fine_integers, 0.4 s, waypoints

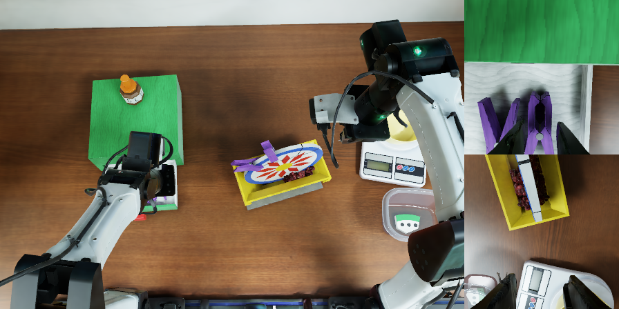R 333 -175 217, 2 17 -99, 100 2 3, 30. L 292 221 49, 34 2 -94, 7 -100 1, 24. Camera 28 40 906, 35 1 -94, -1 -100 -1
33281,-17514,21716,-21185,-21729,-2055,2978,29202,22123,4883,-30855,-1081,-5471,2439

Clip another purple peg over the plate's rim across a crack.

33259,-17525,21718,-21196,-21727,-2055,2972,29367,22233,2652,-30866,-1157,-4750,2431
